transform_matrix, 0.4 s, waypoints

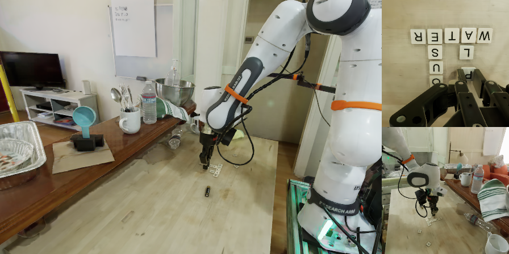R 437 -94 27, 0 0 -100, 0 100 0, 17. Camera 224 637 525, 34 -86 -39, -92 -39 4
matrix: -1.000 0.003 0.000 0.437 0.003 1.000 0.002 -0.094 0.000 0.002 -1.000 0.027; gripper: 0.017

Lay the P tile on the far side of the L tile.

matrix: -1.000 0.006 -0.005 0.437 0.006 1.000 0.003 -0.094 0.005 0.003 -1.000 0.018; gripper: 0.000
